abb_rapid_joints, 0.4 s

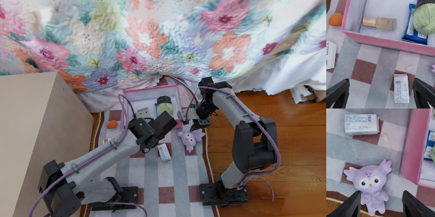R joints 9 96 72 -68 -27 -96, 272 -109 138, -11 44 -89, 97 26 1, 47. L joints -52 75 61 -63 -30 -64, 223 85 192, 50 16 -85, 27 -96 -2, 73. Camera -80 8 890, 51 0 -86, -4 -100 -2
T_ROB_R: MoveAbsJ [9.3,96.3,72.0,-67.9,-26.5,-96.1], vmax, fine, tool0;
T_ROB_R: g_MoveTo 46.9;
T_ROB_L: MoveAbsJ [-51.6,75.2,61.1,-63.4,-29.7,-63.6], vmax, fine, tool0;
T_ROB_L: g_MoveTo 73.3;

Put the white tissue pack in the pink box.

T_ROB_R: MoveAbsJ [2.4,98.3,64.2,-61.9,-26.3,-104.1], vmax, fine, tool0;
T_ROB_R: g_MoveTo 47.5;
T_ROB_L: MoveAbsJ [-60.1,80.9,55.7,-57.7,-33.1,-75.2], vmax, fine, tool0;
T_ROB_L: g_MoveTo 72.3;
